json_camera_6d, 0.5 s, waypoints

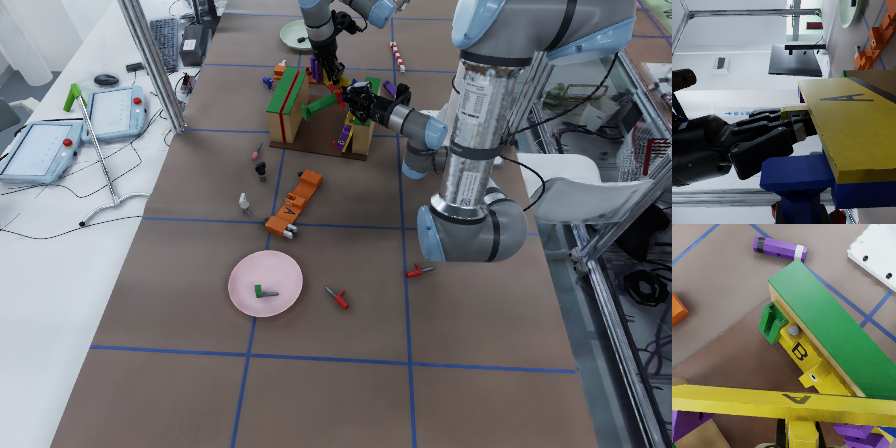R -8 -457 1306, 21 43 88, 61 65 -46, 21. L 22 -384 1223, -81 -47 34, 1 58 81, 26. Camera 1026, 0 -58 -82
{"right": {"position": [-0.008, -0.457, 1.306], "rotation": [0.764, -0.632, 0.130, 0.611, 0.645, -0.458], "gripper": 0.021}, "left": {"position": [0.022, -0.384, 1.223], "rotation": [0.581, -0.665, 0.470, 0.005, 0.581, 0.814], "gripper": 0.026}}

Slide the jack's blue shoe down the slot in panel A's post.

{"right": {"position": [-0.008, -0.457, 1.306], "rotation": [0.764, -0.632, 0.129, 0.611, 0.646, -0.458], "gripper": 0.000}, "left": {"position": [0.019, -0.390, 1.218], "rotation": [0.581, -0.662, 0.474, 0.006, 0.585, 0.811], "gripper": 0.000}}
